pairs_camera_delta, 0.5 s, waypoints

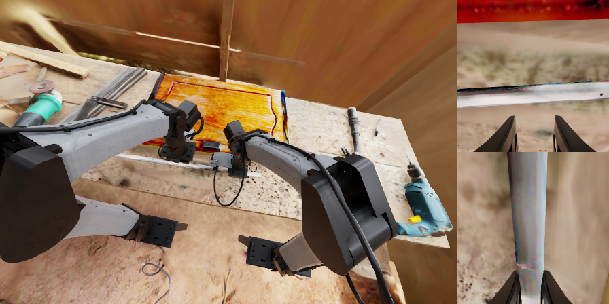R 26 76 613, -14 42 90, 9 -90 43, 18. L -170 31 561, -12 47 87, 99 15 5, 29. Camera 601, 9 -44 -90

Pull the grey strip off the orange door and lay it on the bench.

R: position x=+1 y=+3 z=+4 rotation rx=+0.1 ry=+0.0 rz=+0.0 grip=-17 | L: position x=-2 y=+5 z=+7 rotation rx=+1.8 ry=-0.5 rz=-0.5 grip=-1
